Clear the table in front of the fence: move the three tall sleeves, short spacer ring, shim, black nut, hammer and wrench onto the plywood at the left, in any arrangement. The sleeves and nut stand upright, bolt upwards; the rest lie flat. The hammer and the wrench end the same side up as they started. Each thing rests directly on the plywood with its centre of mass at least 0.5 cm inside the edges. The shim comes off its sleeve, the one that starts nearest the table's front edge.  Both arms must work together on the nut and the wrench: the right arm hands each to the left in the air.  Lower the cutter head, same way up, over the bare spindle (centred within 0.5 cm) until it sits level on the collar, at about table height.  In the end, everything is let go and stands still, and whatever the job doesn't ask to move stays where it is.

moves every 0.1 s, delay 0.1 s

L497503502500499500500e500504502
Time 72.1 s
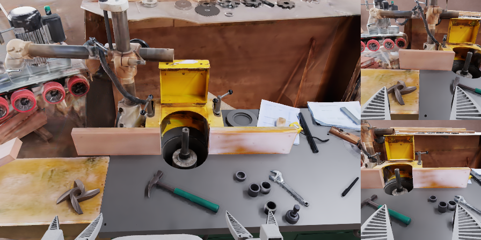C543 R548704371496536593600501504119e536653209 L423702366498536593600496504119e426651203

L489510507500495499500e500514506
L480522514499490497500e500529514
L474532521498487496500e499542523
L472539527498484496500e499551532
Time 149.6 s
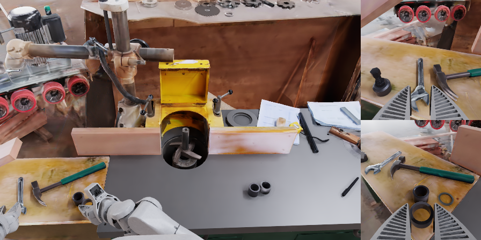C543 R403743401441562551565499576044e521691310 L347737395472557577594499534036e373661248

R446503497500496501490
R459510500500497501490
R466515499500497502490
R480518501
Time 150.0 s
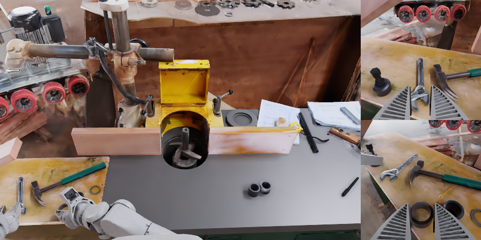C543 R387747399438562548562500579044e509684312 L347737395472557577594499534036e373661248

R488518500
R495514500
R497509501e500497505
R498503501e501498506
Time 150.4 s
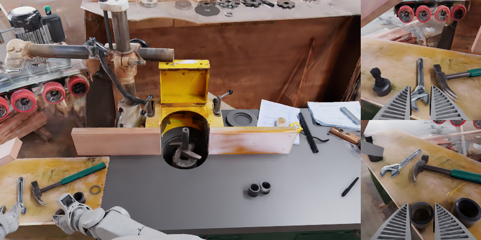C543 R383754398437562548561500579044e505682312 L347737395472557577594499534036e373661248

R501500504
hold
hold
hold
R500500500500500500515
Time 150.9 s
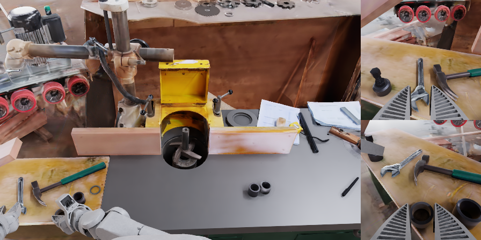C543 R383754399437561548561500579044e505681313 L347737395472557577594499534036e373661248

R500500500500500500515
R500500500500500500513
hold
R503493497
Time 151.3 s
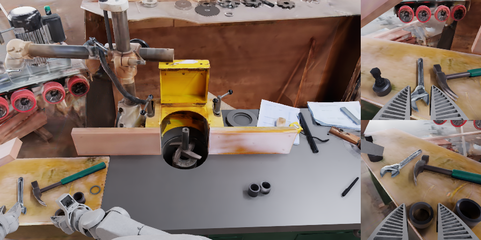C543 R383754399437561548561500579057e507682313 L347737395472557577594499534036e373661248

R507486494e517509505
R519480489499502500500e527516502
R531474492500503499500
R547478493499507499500
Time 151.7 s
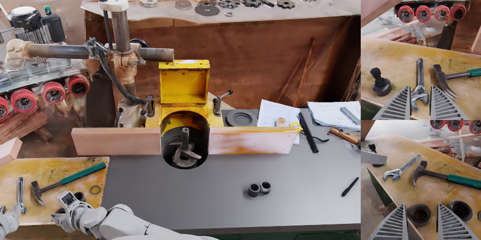C543 R387746397438560550562500578057e513686313 L347737395472557577594499534036e373661248

R560483494499511499500
R567494497499514499500
R568502499498515499500
R569506501498515499500
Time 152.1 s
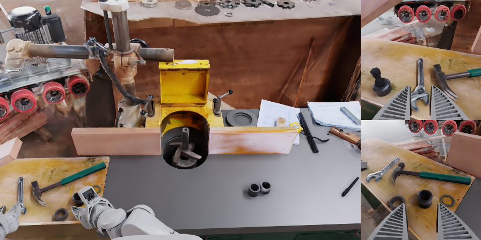C543 R414737400449560561577500564057e525694304 L347737395472557577594499534036e373661248

R568506501499515499500
R569506502499515499500e511510459
R568506502498515500500e505507458
R567507499498516500500
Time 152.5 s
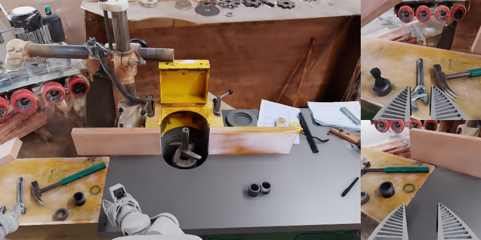C543 R439737404462560570588500548057e532699293 L347737395472557577594499534036e373661248

R568505501499516499500
R569503504499516499505
R569502505499516499505e495499470
R568503504499516500500e490497470
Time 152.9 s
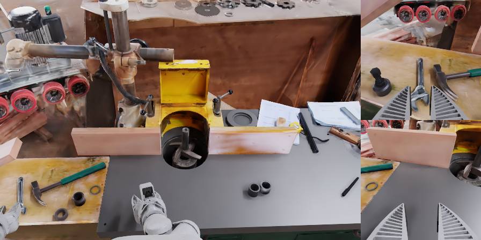C543 R471737409482561577597500523061e534700281 L347737395472557577594499534036e373661248

R565505500498516500500
R566503501499516500500
R568501504499516499500
R569501505500516499500e483495489
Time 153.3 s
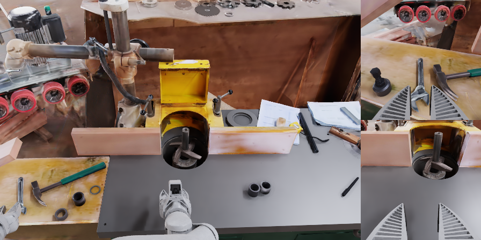C543 R494737412497562579600500503061e532699274 L347737395472557577594499534036e373661248

R567500505500516500500e478494491
R564504502498516501500
R566502504499516500500
R567501504499516499500
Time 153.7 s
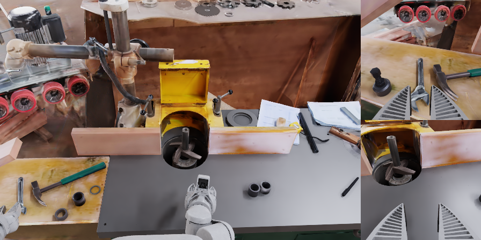C543 R525737416517562577597501478061e525697273 L347737395472557577594499534036e373661248

R567499506499516500500e485496515
R564498507500516500505e484496520
R559499506500515500505
R553499506500513500500
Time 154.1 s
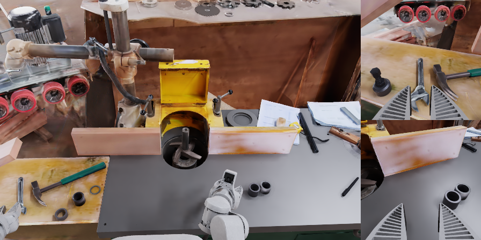C543 R551737420534562571590500456065e522696279 L347737395472557577594499534036e373661248

R548497506500511499500
R538497505500509499500
R532497504500508500500
R523498502500506500500
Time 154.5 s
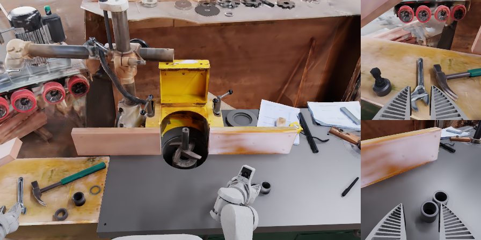C543 R567737422543562565583500445065e521696286 L347737395472557577594499534036e373661248

R516499501500504500500
R510500500
R505499500
R503500499
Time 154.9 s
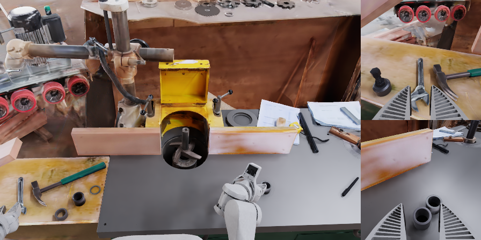C543 R571736423545562564582500443065e520696289 L347737395472557577594499534036e373661248

R503500498
R504500498
R504501498
R503501498
R502500499
hold
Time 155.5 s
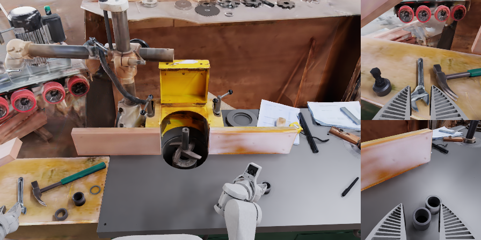C543 R571736423545562564582500442065e520696289 L347737395472557577594499534036e373661248

hold
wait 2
R501508501
R502515503
R503522504
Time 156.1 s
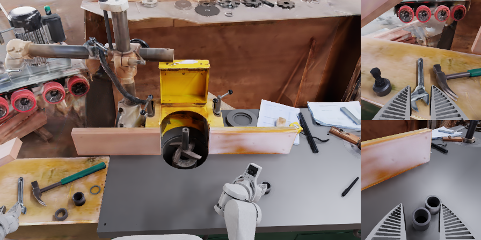C543 R572739424545562564581500442065e521696289 L347737395472557577594499534036e373661248

R504526504
R504523503
R503519502
R502514502
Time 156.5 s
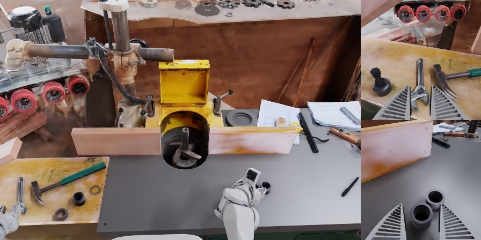C543 R573747425545562564581500442065e523697289 L347737395472557577594499534036e373661248

R502511501
R501505500500500499460
R500502500500500499460
R499501500500499500477
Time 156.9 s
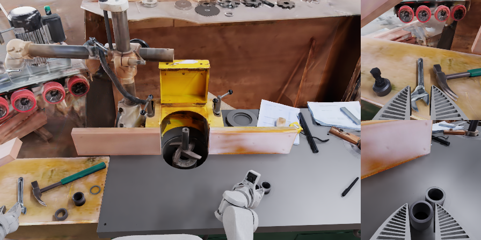C543 R574749426546562564581500441043e523697289 L347737395472557577594499534036e373661248

R498502500500499500480
R497502499500499500480
R497502499500499500480
R497502500
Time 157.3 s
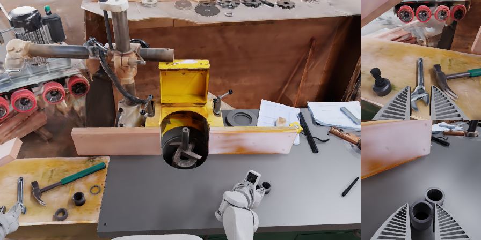C543 R574749426546561564581500442044e523697289 L347737395472557577594499534036e373661248

R498501500
R498501500
R498501500
R498501500
R498501500
R498501500
R498501500
R497493500
R496485500
R483478500500496501490
R469474502500492501490
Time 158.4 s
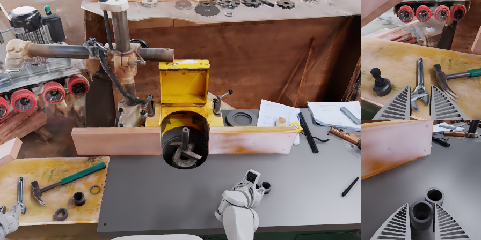C543 R571745425544562565583499444044e523697287 L347737395472557577594499534036e373661248

R452481500500488500490
R442489498500486500490
R438496497500485500490
R438498497500484500490
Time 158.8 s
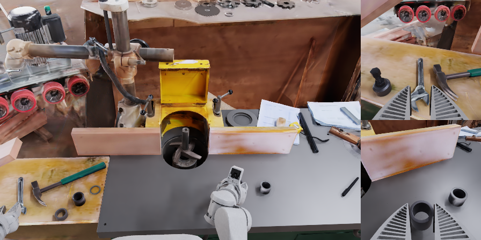C543 R547740424530562572592500462044e523697283 L347737395472557577594499534036e373661248

R438499497500484500490
R438499497500484500490
R437498498500484500490
R437498498501484500490
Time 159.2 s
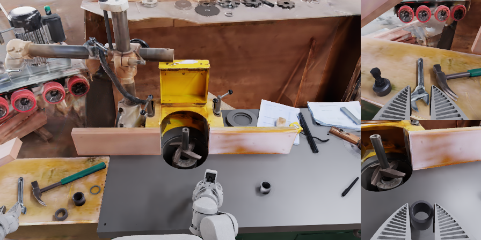C543 R520740422512562577599499485044e525697278 L347737395472557577594499534036e373661248

R437497499501484500490
R438497500501485500490
R437496501501485500490
R436496502500484500490
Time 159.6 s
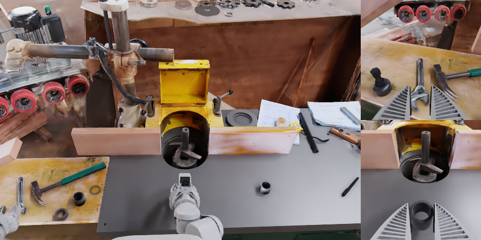C543 R493740419494562578600500508044e527698279 L347737395472557577594499534036e373661248

R436495502500484500490
R436494502501484500490
R436495502501484500490
R437495503501484500490
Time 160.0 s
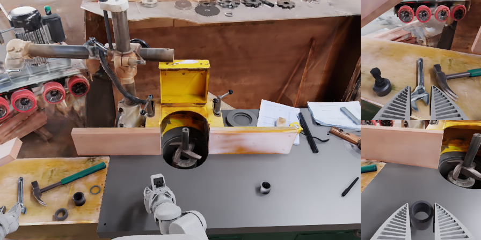C543 R465740417476563574595500531044e526698286 L347737395472557577594499534036e373661248

R436494503501484500490
R436493504501484500490
R437492504501485501490
R439491505502485501490
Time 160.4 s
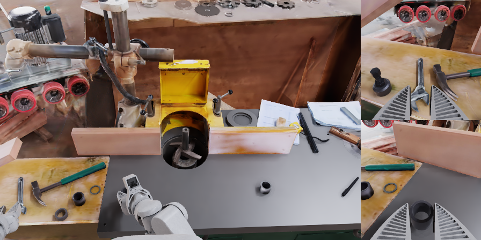C543 R442741414461563567586500550044e524696295 L347737395472557577594499534036e373661248

R444493506502487501490
R450495507502489501490
R459501506502491501490
R466506506501492501490
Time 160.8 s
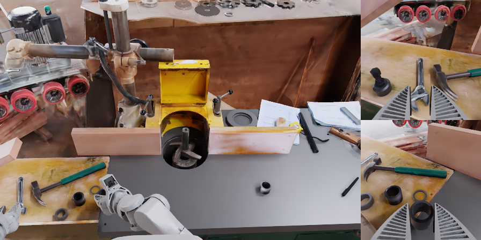C543 R418743413448563558575499567044e520693305 L347737395472557577594499534036e373661248

R479510506501495501490
R488510507502498501490
R494508506
R497504505
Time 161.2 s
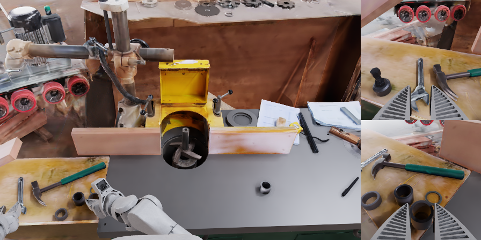C543 R413749412445563555571500570044e519691308 L347737395472557577594499534036e373661248

R498499505
R500498504
R501498503
R501498503
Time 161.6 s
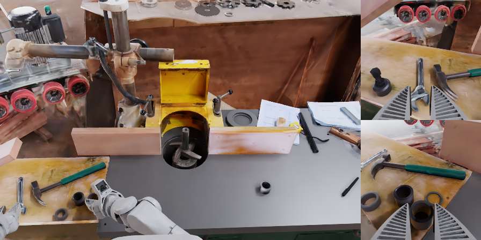C543 R412750413445562556571500570044e519691309 L347737395472557577594499534036e373661248

R501498503
R501498503
R501498503
R500499502
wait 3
R500499500500500500515
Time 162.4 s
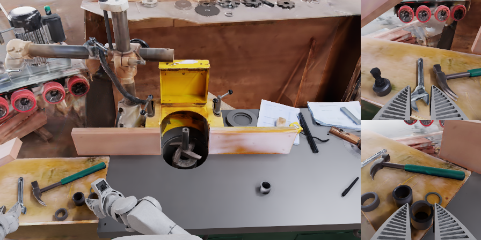C543 R412750414445562556571499570044e519691309 L347737395472557577594499534036e373661248

R500499500500500500515
R500499500500500500513
hold
R503492497
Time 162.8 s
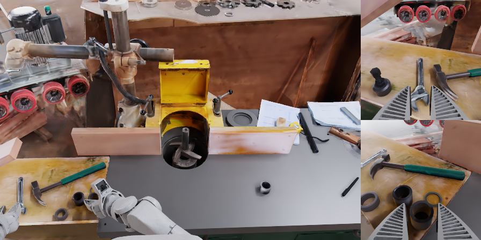C543 R412750414445562556571499570057e519691309 L347737395472557577594499534036e373661248

R506485494
R519480489
R529476485
R546480487498502500500
